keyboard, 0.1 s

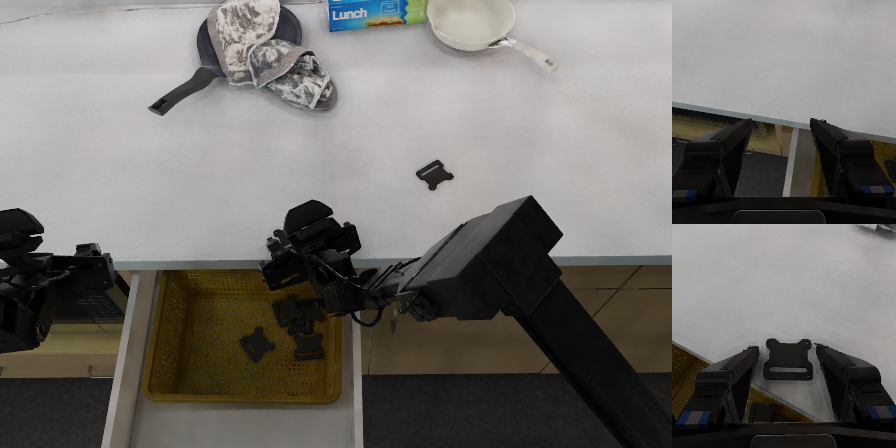R -88 832 465, -40 52 76, 88 0 47, 60. L -378 732 379, -13 62 78, 98 0 17, 59. Camera 845, -2 87 50, 100 2 0

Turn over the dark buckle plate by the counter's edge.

R> x27
